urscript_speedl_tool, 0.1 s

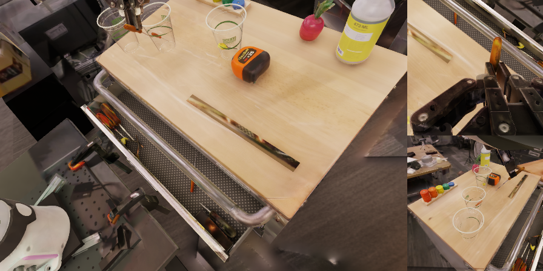R -196 270 420, -5 83 -55, -100 0 9, 10. Camera 451, -18 86 47, 98 20 0

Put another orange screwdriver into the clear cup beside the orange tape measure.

speedl(in_tool([-0.089, 0.040, -0.145, -0.19, 0.19, 0.33]), a=5)
rq_move(255)
